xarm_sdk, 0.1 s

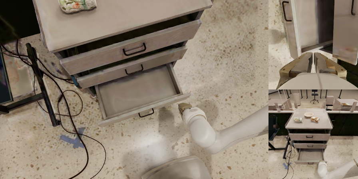R 405 -113 -366, 64 0 -77, 77 -7 64, 0. Camera 329 162 623, 23 -9 -97, -34 -94 0
arm.set_servo_cartesian([404.6, -113.1, -365.5, 140.3, -2.8, 86.8])
arm.set_gripper_position(0)

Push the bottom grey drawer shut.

arm.set_servo_cartesian([385.6, -100.1, -436.4, 139.3, -1.9, 87.3])
